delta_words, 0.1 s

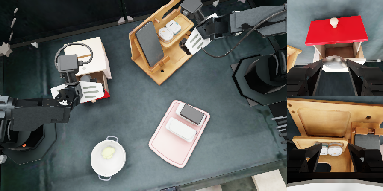R 127 541 385, -41 83 37, -67 0 -74, 54. L -223 555 234, -7 75 66, -100 -1 -10, 47. Camera 665, -4 95 32, 100 5 0

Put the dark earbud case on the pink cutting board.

R right 0 open 1 L right 20 up 15 near 19 cw 7 close 19
